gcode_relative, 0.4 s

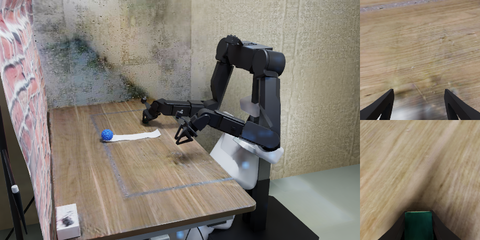R 461 -375 16, 36 -57 -74, -85 -53 0, 25. L 447 163 102, 72 -18 -67, -24 -97 0, 59. Camera 997 1682 791, -33 -88 -34, -94 35 0

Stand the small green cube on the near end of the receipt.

T1 G91 G1 X0.9 Y21.3 Z31.6 A-0.2 B0.1 C2.4 S20.5
T2 G91 G1 X0.0 Y0.0 Z0.0 A0.0 B0.0 C0.0 S60.6
